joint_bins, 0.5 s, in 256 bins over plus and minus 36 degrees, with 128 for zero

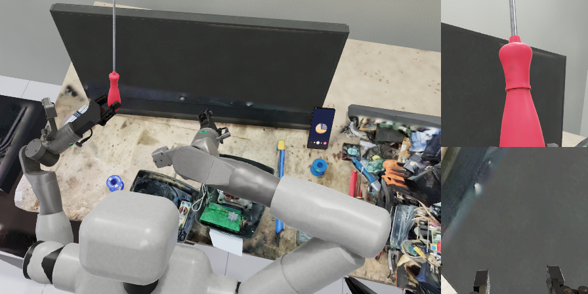R joints 150 35 -109 -121 20 46 64, 411 -60 386, 75 5 -66, 51 59 63, 43. L joints -6 19 -28 -111 -45 34 -56, 453 232 346, 61 -70 36, -78 -60 17, 35. Camera -110 -185 1237, 47 10 -88, 20 -98 0

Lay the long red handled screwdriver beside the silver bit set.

128 128 128 128 128 128 128 154 183 110 47 126 95 119 132 0
